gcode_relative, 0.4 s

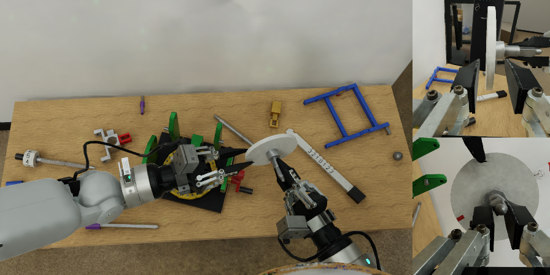R 391 -113 477, 90 44 0, 17 -34 92, 16. L 411 -49 477, 20 -98 1, -97 -20 11, 29. Camera 129 45 1214, 41 -3 -91, -6 -100 0

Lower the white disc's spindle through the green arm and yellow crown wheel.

T1 G91 G1 X0.0 Y0.0 Z0.0 A0.0 B0.0 C0.0 S0.0
T2 G91 G1 X1.8 Y-9.7 Z0.0 A0.0 B0.0 C0.0 S28.3
